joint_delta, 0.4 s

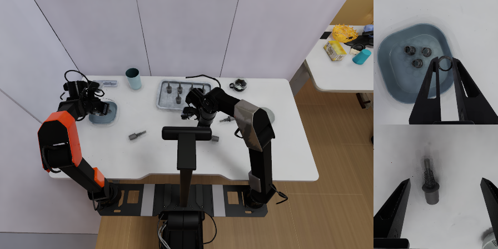R joints 44 115 -98 63 -8 -30, 278 -96 86, 16 2 -99, 94 -30 14, 75. L joints 12 90 -59 16 -18 25, 363 355 122, 63 -15 -77, -30 -95 -6, 14. Camera -163 -8 873, 49 -1 -87, 1 -100 2

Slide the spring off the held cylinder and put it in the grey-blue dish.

R519564423614453511500 L586529510477464550486
